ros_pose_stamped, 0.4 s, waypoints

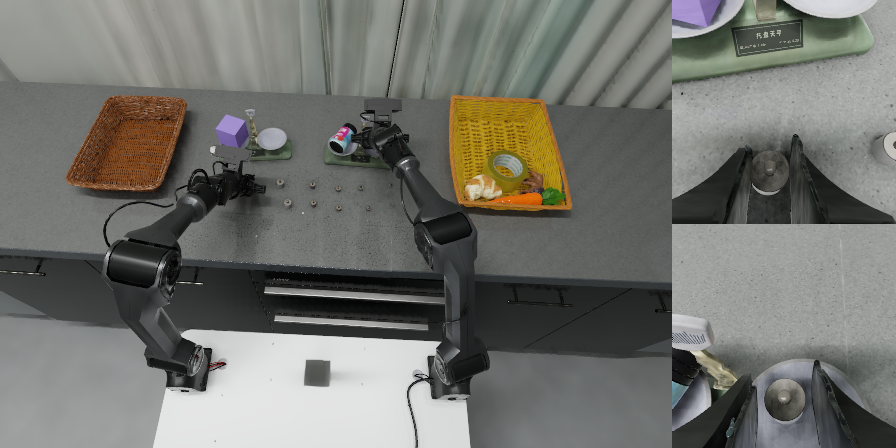R 574 -130 75, 71 4 -71, 5 -100 -1, 29. L 449 209 31, 69 -11 -71, -17 -99 -1, 23. Camera -174 -18 882, 51 -1 -86, 2 -100 2
right_pose: {position: {x: 0.5736, y: -0.1298, z: 0.0750}, orientation: {x: -0.923, y: -0.021, z: -0.384, w: 0.012}}
right_gripper: {position: 0.0289}
left_pose: {position: {x: 0.4491, y: 0.2089, z: 0.0308}, orientation: {x: 0.921, y: -0.079, z: 0.379, w: 0.030}}
left_gripper: {position: 0.0228}

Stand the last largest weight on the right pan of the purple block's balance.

right_pose: {position: {x: 0.5457, y: -0.1314, z: 0.1065}, orientation: {x: -0.912, y: -0.027, z: -0.409, w: 0.020}}
right_gripper: {position: 0.0280}
left_pose: {position: {x: 0.4633, y: 0.1909, z: 0.1187}, orientation: {x: 0.925, y: 0.003, z: 0.381, w: 0.000}}
left_gripper: {position: 0.0176}
